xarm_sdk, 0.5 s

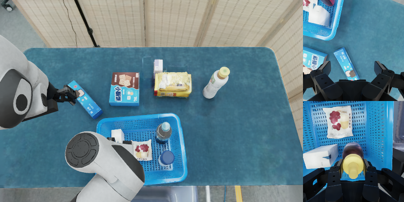R 268 139 156, 0 0 -100, -100 -7 0, 36. L 413 325 273, -1 0 -100, -42 91 0, 85. Camera 239 3 854, 36 3 -93, 9 -100 1
right.set_servo_cartesian([267.9, 138.9, 155.9, -179.9, -0.1, -85.9])
right.set_gripper_position(363)
left.set_servo_cartesian([413.1, 324.9, 273.1, 179.8, -0.2, -155.2])
left.set_gripper_position(850)

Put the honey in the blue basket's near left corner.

right.set_servo_cartesian([267.2, 138.1, 153.9, -180.2, -0.1, -86.0])
right.set_gripper_position(663)
left.set_servo_cartesian([413.2, 324.9, 273.1, 179.8, -0.3, -155.2])
